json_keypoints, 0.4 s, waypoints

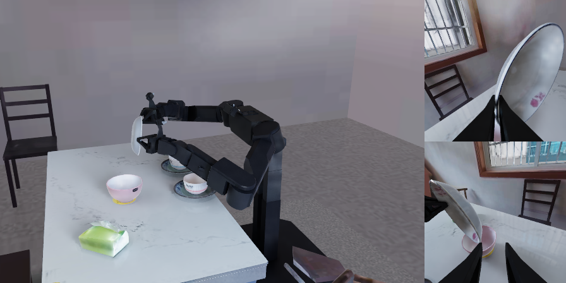R 600 -120 280, 79 60 -12, 60 -80 -10, 27. L 647 101 270, 71 -70 5, -68 -71 -18, 5. Base. Camera 899 1689 841, -31 -88 -34, -94 34 0
{"right": {"points": [505.2, -192.3, 295.1, 585.5, -100.9, 282.6, 613.7, -138.5, 278.1]}, "left": {"points": [561.1, 184.7, 263.7, 638.1, 92.0, 268.1, 655.0, 109.4, 272.4]}, "base": [0.0, 0.0, 0.000]}

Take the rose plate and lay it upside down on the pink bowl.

{"right": {"points": [505.5, -192.4, 291.0, 585.5, -100.6, 278.0, 614.1, -138.9, 273.0]}, "left": {"points": [577.0, 199.8, 240.8, 647.5, 103.9, 258.7, 660.4, 117.0, 266.7]}}
